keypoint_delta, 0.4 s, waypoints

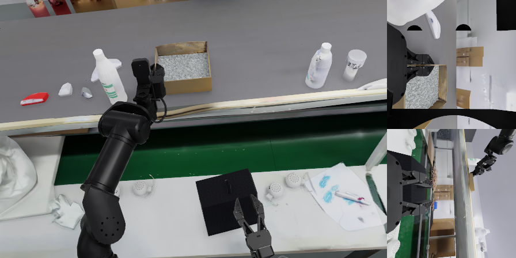R 89 1092 419, -24 -13 96, 97 1 24, 47. L -202 774 789, -5 36 93, 100 0 5, 3. Camera 1335, -7 83 56, 100 9 0

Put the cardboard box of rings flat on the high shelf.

R500500500495501499504500501 L498507503496503498505503498
